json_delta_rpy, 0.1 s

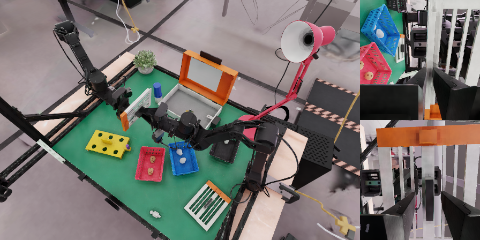R -82 30 270, -19 97 17, 1 -17 99, 30. L -86 80 221, -1 -98 -18, 0 -18 98, 7. Camera -389 -344 914, 46 31 -83, 55 -83 0

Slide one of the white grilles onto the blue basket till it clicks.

{"right": {"position": {"x": -0.9, "y": 1.6, "z": -0.2}, "grip": 0.33}, "left": {"grip": 0.00}}
